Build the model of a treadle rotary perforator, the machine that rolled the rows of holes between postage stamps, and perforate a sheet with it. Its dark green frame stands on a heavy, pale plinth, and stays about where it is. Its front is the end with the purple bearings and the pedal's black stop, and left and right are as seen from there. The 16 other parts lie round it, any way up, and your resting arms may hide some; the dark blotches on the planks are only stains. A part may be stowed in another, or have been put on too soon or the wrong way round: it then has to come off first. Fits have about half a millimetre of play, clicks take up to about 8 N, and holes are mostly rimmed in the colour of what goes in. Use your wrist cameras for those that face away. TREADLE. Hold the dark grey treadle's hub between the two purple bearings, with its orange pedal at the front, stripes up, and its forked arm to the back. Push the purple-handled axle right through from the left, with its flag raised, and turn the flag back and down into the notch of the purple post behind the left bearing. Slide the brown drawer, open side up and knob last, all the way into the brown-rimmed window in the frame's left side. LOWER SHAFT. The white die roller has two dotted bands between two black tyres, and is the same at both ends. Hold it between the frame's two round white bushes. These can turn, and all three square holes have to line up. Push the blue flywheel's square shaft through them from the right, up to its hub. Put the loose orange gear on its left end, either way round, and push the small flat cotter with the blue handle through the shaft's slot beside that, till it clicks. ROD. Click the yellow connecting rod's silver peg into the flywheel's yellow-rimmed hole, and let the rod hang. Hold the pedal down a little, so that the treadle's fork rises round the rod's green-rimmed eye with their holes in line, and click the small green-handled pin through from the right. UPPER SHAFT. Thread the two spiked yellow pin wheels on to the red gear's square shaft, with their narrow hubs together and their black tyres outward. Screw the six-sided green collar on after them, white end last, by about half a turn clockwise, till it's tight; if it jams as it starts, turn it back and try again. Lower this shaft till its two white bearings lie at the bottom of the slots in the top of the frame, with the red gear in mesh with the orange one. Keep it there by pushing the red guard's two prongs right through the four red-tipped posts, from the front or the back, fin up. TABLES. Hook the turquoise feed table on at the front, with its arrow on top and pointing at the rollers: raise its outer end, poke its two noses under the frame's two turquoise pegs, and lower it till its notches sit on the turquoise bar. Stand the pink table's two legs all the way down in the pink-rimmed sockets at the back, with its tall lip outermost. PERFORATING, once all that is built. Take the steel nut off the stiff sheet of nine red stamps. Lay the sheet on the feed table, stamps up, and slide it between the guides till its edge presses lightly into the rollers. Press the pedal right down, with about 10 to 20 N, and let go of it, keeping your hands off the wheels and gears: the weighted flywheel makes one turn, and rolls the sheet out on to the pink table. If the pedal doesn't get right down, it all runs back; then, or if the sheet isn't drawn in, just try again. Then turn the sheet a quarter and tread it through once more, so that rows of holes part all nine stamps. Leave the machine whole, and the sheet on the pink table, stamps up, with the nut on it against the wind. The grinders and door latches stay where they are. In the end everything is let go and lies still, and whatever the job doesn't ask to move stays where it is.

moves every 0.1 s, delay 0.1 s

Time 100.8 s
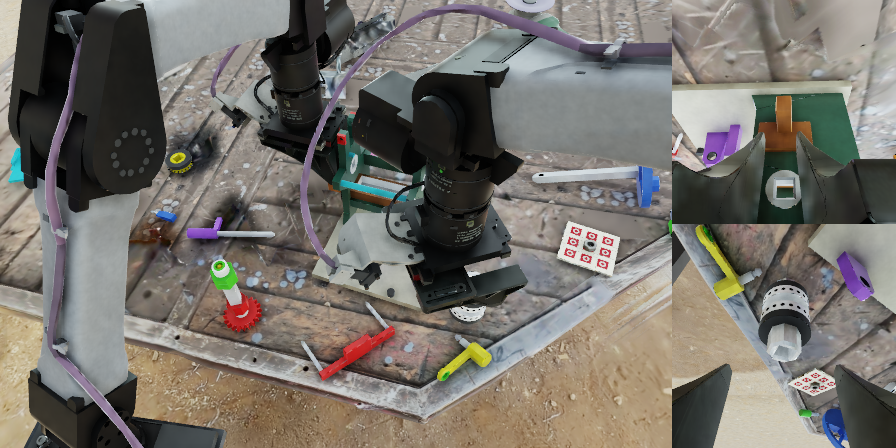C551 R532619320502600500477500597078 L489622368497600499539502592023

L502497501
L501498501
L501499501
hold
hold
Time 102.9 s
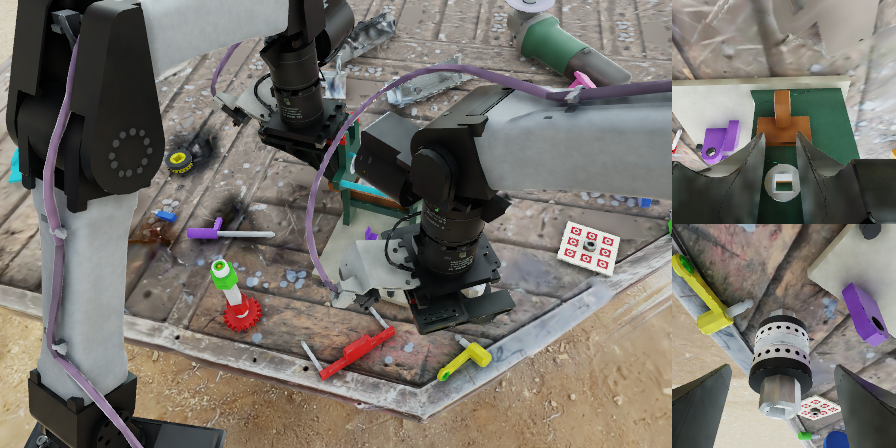C551 R531630321501600501477499597078 L489622368499600499539501592023

R500502500500500500500
hold
hold
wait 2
R500501500499500500460
R500501500499500500460
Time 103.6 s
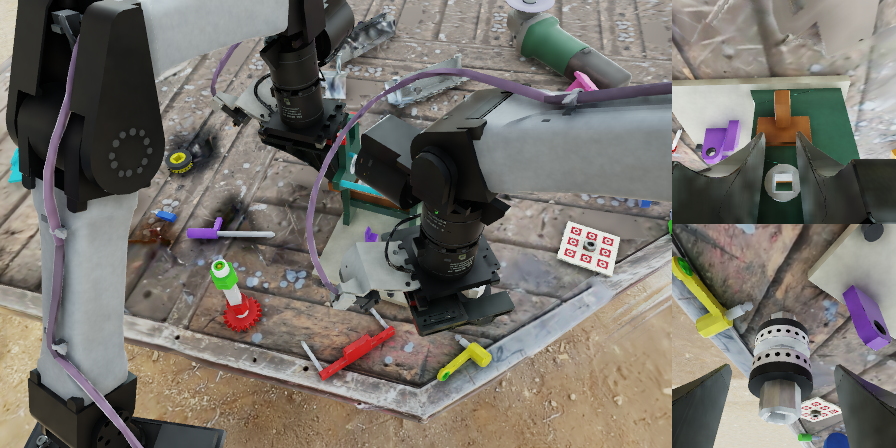C551 R532631321501600501477499597069 L489622368499600499539501592023

R500501500499500500460
R500501500499500500460
R500501500499500500460
R500501500499500500460
R497493502500500501490 L496479508505504498500
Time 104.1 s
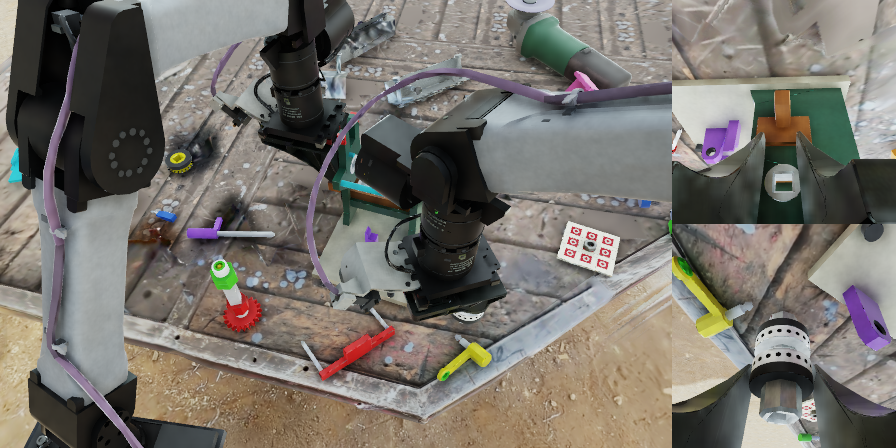C551 R531631321501600501477499597044 L489621368499600499539501592023

R495485505501500502490 L492459515509508495500
R494474508501502504490 L490443517513518493507
R493464511501505507490 L489439514514526492507
R494450517503511511490 L490443510515534494508
R495439524506517514490 L491448507516539497505
